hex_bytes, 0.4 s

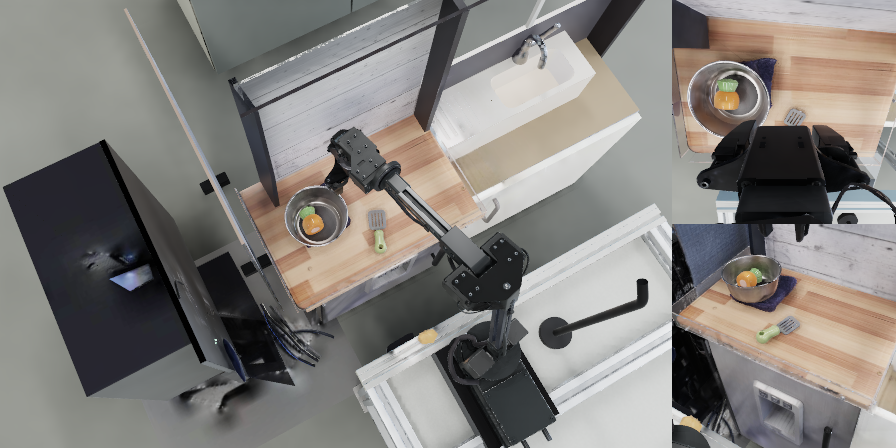R 24 991 373, 2 100 5, 85 -4 53, 51. Camera 1152, 0 96 28, 100 0 0

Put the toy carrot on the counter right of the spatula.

7EF6548908257E7888000
